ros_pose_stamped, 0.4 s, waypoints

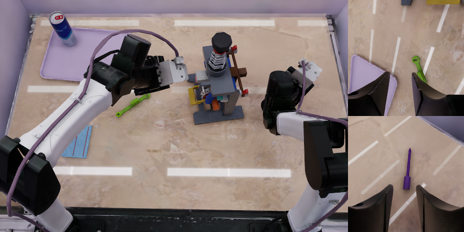R 452 -374 53, 67 -67 -32, -71 -71 -2, 36. L 417 82 156, 48 -41 -78, -88 -23 -42, 33. Camera 1 -10 907, 37 3 -93, 2 -100 -2
right_pose: {position: {x: 0.4525, y: -0.3745, z: 0.0534}, orientation: {x: 0.748, y: -0.315, z: 0.541, w: 0.218}}
right_gripper: {position: 0.0362}
left_pose: {position: {x: 0.4169, y: 0.0816, z: 0.1561}, orientation: {x: -0.709, y: 0.622, z: -0.332, w: 0.003}}
left_gripper: {position: 0.0331}

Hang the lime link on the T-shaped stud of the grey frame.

right_pose: {position: {x: 0.4516, y: -0.3763, z: 0.0528}, orientation: {x: 0.748, y: -0.317, z: 0.540, w: 0.223}}
right_gripper: {position: 0.0356}
left_pose: {position: {x: 0.4047, y: 0.1192, z: 0.1089}, orientation: {x: -0.831, y: 0.534, z: -0.155, w: 0.002}}
left_gripper: {position: 0.0335}
